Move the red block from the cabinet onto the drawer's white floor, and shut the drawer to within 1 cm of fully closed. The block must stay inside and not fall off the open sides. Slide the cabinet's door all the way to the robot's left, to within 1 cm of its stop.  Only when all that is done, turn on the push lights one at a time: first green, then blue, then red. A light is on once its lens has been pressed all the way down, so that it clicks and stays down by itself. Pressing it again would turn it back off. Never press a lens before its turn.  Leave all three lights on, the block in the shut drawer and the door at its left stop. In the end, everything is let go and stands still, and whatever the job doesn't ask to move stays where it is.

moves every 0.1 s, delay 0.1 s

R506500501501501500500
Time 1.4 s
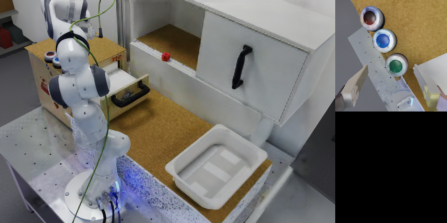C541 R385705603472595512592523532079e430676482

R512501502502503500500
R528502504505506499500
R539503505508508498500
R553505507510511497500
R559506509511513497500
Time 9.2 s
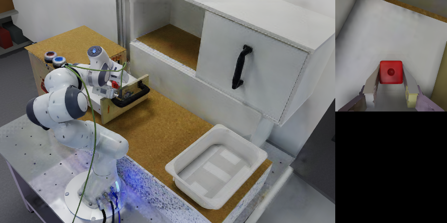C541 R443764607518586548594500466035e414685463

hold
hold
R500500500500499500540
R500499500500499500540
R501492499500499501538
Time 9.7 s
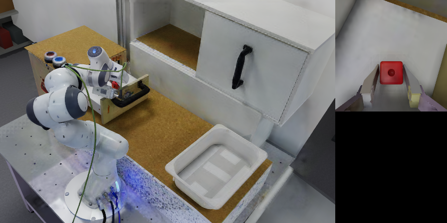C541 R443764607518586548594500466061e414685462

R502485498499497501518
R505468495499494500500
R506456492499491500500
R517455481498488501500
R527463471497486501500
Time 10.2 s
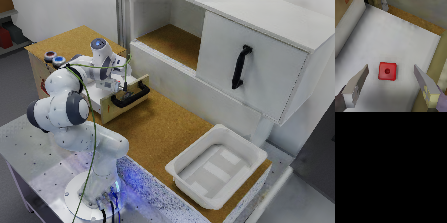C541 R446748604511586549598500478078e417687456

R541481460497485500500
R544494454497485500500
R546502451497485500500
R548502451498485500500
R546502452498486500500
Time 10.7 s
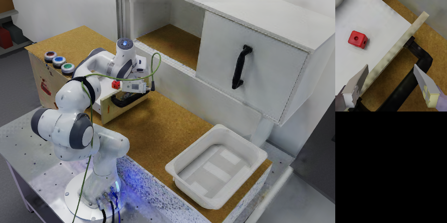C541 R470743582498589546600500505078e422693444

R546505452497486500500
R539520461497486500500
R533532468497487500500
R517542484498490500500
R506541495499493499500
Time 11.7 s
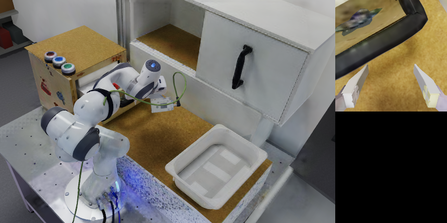C541 R482763569487591540595500531078e430693441

R480499518
R469499528
R463498533
R459498536
R459498536
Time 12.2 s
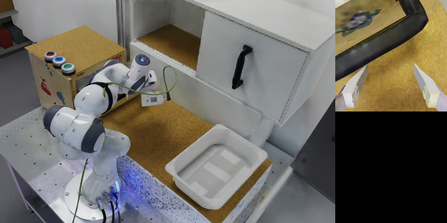C541 R465762584487591540595500531078e434688448

R460498536
R460498536
R462498535
R464498532
R474498524
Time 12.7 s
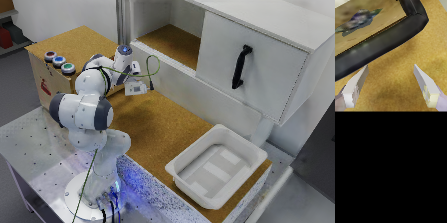C541 R446762601487591540595500531078e437682459

R481498518
R489499511
R492499508
R494499506
R495498505
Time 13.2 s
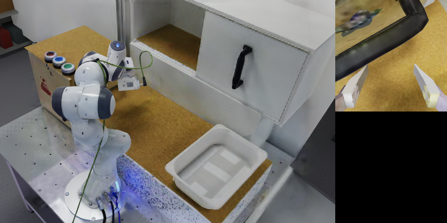C541 R441762605487591540595500531078e438679465

R496498503
R498498502
R498498502
R498498502
R498498502
R498498502
R498498502
R498498502
R503497498500500500460
R508495494500501500460
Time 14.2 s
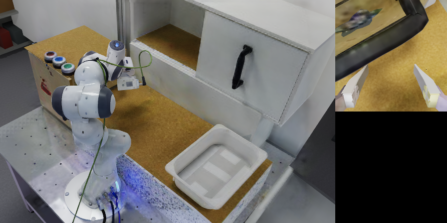C541 R441762605487591540595501531055e437680462

R523492483500503500460
R534489474500505500460
R545484467502507500468
R549480466503509500486
R554477466504510500500
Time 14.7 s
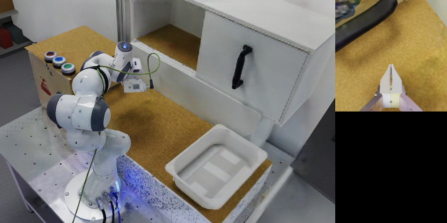C541 R461753593492589545598501517000e432686452

R554477467503510500500
R553477468504510500500
R553477468504510500500
R552476467504510500500
R552477468503509500500
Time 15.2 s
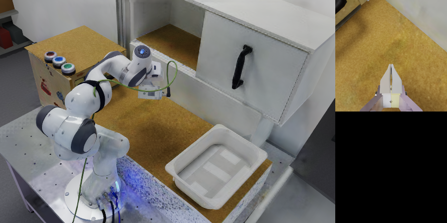C541 R486742579500585553600501499000e424692444

R553477469504509499500
R553476468504510499500
R552477468504510499500
R551476468503510499500
R553477469504510499500
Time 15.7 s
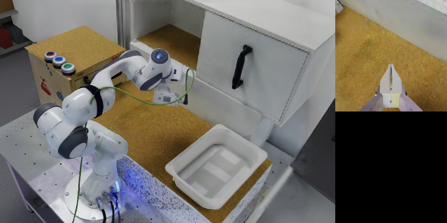C541 R517727562513579559598500478000e420693446

R554477470503510499500
R553477470504510499500
R553477470503510499500
R553477469504510498500
R554477469503510498500
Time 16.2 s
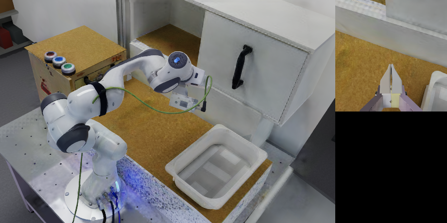C541 R545715546527574562591500459000e425688451

R553477469503510498500
R554477470503510498500
R553476470504510497500
R553477470504510498500
R554476474504510498500
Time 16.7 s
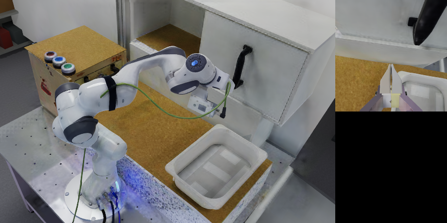C541 R573702531543568560581500441000e435682460

R556476477503509497500
R554481496502507498500
R551486512502505499500
R537492527
R525495529
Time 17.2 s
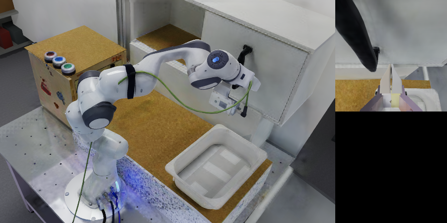C541 R597694536551565557575500434000e448677470

R507498519
R500498509
R496500502
R497501498
R499502496
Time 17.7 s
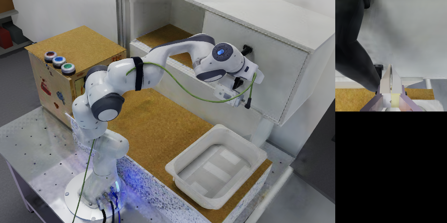C541 R597694540550564558575501434000e452676476

R499501497
R499501498
R499501498
R499501498
hold
hold
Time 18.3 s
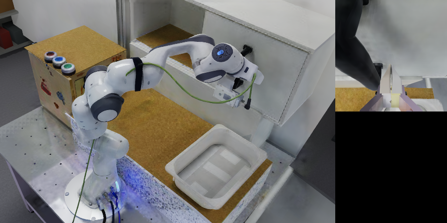C541 R597694540550564558575500434000e451676475

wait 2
R497500503
R494500506500501500500
R490500509
R488500510
R478500519
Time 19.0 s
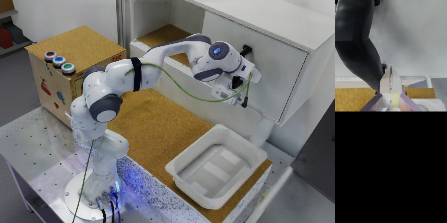C541 R593694543551565557574500433000e448676473

R469500528
R459500537
R457499540
R456499541
R456499541
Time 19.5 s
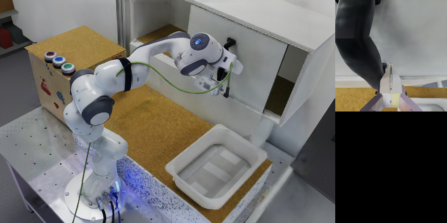C541 R575693559551565557575500433000e440677470

R456500540
R457500539
R457500539
R457500539
R457500540
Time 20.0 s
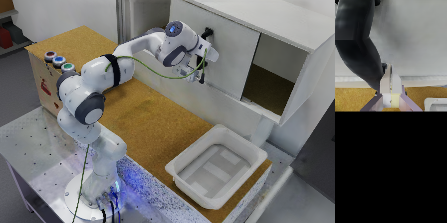C541 R550693582551565557575500433000e431678470

R457500540
R457500540
R457499539
R458499539
R458499539
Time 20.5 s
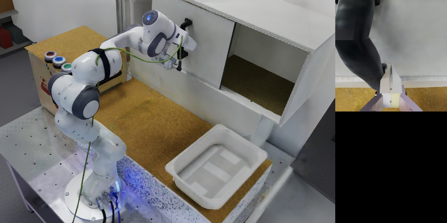C541 R527692601551564557575500433000e426678474

R460499538
R462499537
R471499529
R479499522
R488499514
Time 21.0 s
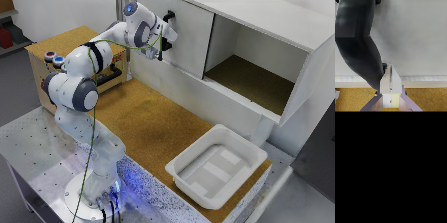C541 R512692615551564557575500433000e423678478

R492499510
R494499508
R496499507
R496499507
R496499507
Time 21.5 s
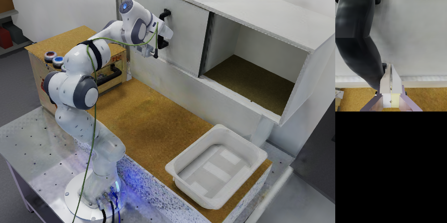C541 R508692618551564557574500433000e423677479

R498500505
R499500503
R499500504
R499500504
R499500504
R499500504
R499500503
R499499503
R496500498
R492500493
R481500478499500501500
R473500465498500502500
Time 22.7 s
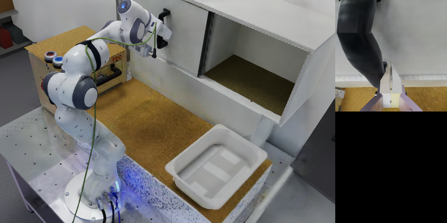C541 R505692616551565557574500433000e420679476

R459504463496501504500
R448509470496502504500
R440514485496504505500
R439514492496505505500
R440515496495504505500
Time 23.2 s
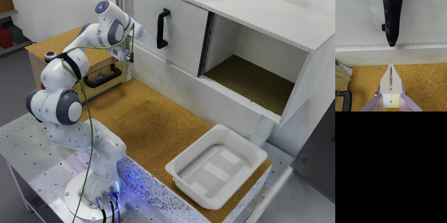C541 R478697604549572549571500430000e409687464

R441513495495504505500
R440513494496504505500
R439513494496504505500
R439513495496505505500
R439513495496505505500
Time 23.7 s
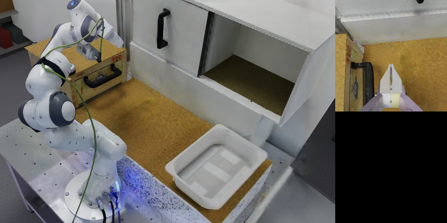C541 R446705601546579540566500425000e403691462

R439512495496504505500
R439513495496504506500
R440513496496505506500
R439513497495505506500
R439513497495504505500
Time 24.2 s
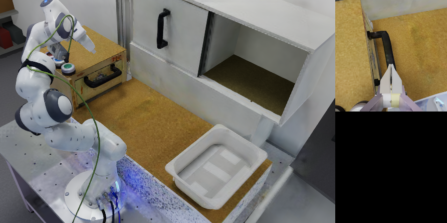C541 R410713599541586530559500420000e400692465

R439512497496504506500
R444514497497504505500
R449517497497504505500
R469521499498503503500
R485522500
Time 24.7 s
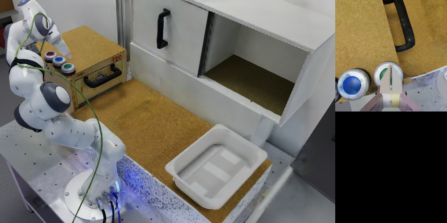C541 R386722597536590523555500416000e397691470

R498518500
R499513500
R499507498
R500506499
R500506499
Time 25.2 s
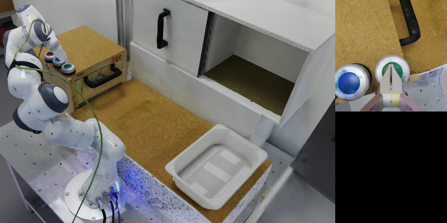C541 R386728597536590523554500416000e396692469

R500506500
R499506499
R499509499
R499510499
R499511499
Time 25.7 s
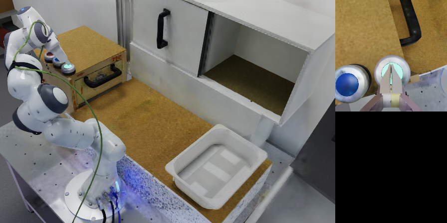C541 R386730597536590524555500416000e396693468

R499509499
R499509499
R499509499
R499509499
R499509499
R499509499
R499509499
R499509499
R499503499
R499498499
R497484501
R495471503
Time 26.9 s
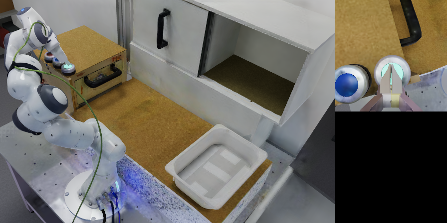C541 R385726598536590524554501416000e395692472

R485474513
R477487522
R470500531
R469501531
R478507520
